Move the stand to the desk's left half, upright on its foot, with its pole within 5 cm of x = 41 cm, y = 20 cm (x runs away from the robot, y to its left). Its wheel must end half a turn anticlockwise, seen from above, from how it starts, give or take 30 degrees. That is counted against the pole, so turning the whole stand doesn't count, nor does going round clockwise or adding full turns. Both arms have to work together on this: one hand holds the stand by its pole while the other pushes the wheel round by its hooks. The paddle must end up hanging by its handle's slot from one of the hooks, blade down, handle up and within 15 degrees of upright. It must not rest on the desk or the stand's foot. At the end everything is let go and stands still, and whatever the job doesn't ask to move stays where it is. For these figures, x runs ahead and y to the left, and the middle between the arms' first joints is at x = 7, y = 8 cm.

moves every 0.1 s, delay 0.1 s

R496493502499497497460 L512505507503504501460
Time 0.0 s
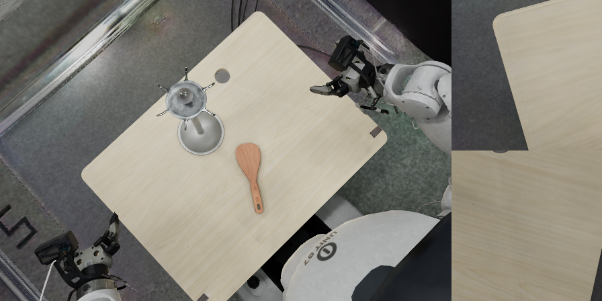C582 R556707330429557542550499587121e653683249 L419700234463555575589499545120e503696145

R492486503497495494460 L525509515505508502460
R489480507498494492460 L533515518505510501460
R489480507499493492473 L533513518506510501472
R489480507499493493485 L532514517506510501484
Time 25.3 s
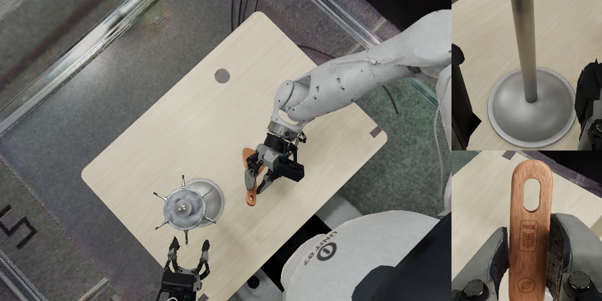C582 R515716252454515412413471540023e599650317 L477719224509518598599505490065e513670106

R496472504484510506490
R496472505484510507490
R495472505484510507490e516515495
R496473504483509506490e516516494
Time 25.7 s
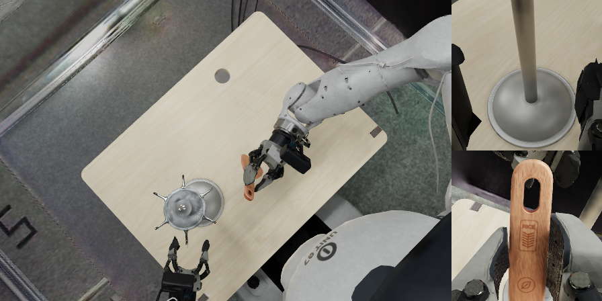C582 R513704253442491419423474558023e605654316 L477719224509518598599505490065e513670106

R496472504483510506490
R496472504484510506490
R495470503484509507490
R493468501483509507490
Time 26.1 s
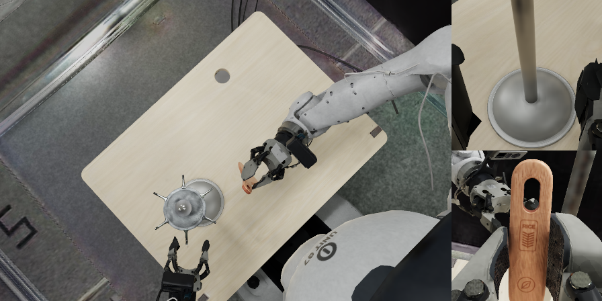C582 R510692256434467433434483573023e609659314 L477719224509518598599505490065e513670106

R489463495484509506490
R486459490485508506490
R491473492491504504490e502510495
R498492496e504507496
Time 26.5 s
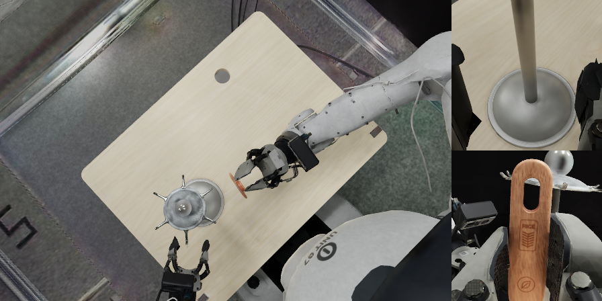C582 R506679254430451447443493582023e609662313 L477719224509518598599505490065e513670106

hold
hold
hold
hold
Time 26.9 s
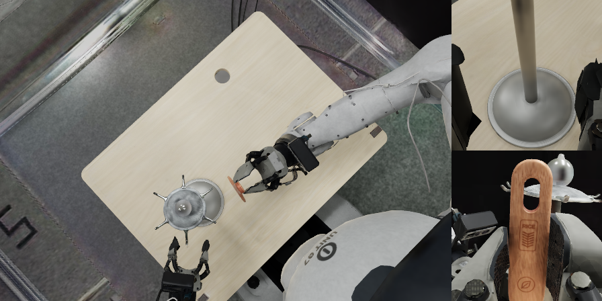C582 R506678253430450449444494582023e609664312 L477719224509518598599505490065e513670106

R489502502
R478503505
R473503504
R475502503
R484501501
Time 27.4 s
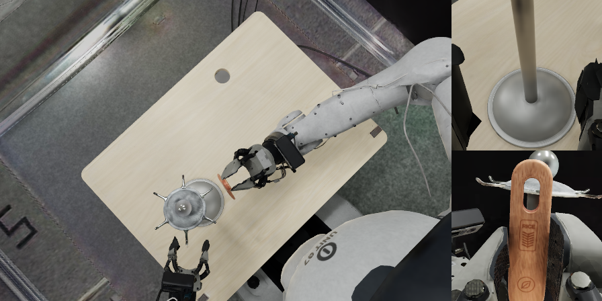C582 R497680255430450448444494582023e603666311 L477719224509518598599505490065e513670106

R490500498
R490500496
R490499494
R490499494
